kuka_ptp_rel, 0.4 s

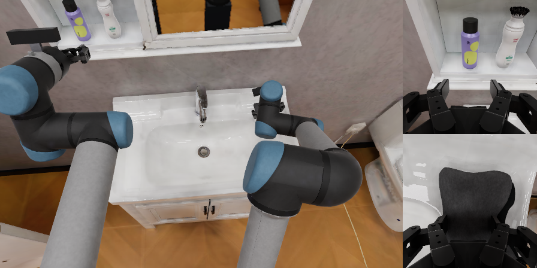R joints -196 -48 91 -150 -97 -25, 738 -327 4, 24 -20 -95, 10 -97 23, 58. L joints -184 -87 95 -158 -87 -2, 682 321 498, 87 0 -50, 0 -100 0, 62. Camera 133 19 1005, 47 -4 -88, -9 -100 0

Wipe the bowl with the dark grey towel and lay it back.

R: PTP_REL {A1 -0.45, A2 3.34, A3 -1.98, A4 -1.39, A5 0.12, A6 -0.43}
R: GRIP(18.5)
L: GRIP(61.7)
